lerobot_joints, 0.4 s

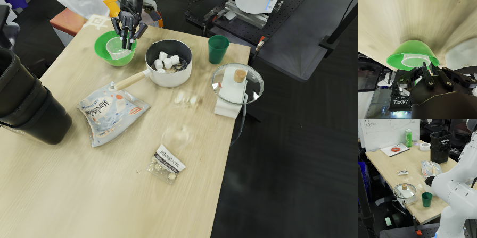R joints -62 33 34 -127 91 160 -147, 553 -211 70, 65 28 -70, -40 92 -1, 18. Camera 867 304 577, -35 -30 -88, -64 77 -1
{"j1.pos": -61.6, "j2.pos": 33.1, "j3.pos": 34.5, "j4.pos": -126.8, "j5.pos": 91.3, "j6.pos": 159.9, "j7.pos": -147.1, "grip.pos": 20}

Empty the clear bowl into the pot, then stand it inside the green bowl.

{"j1.pos": -61.6, "j2.pos": 34.3, "j3.pos": 34.2, "j4.pos": -125.9, "j5.pos": 91.1, "j6.pos": 159.7, "j7.pos": -147.6, "grip.pos": 19}
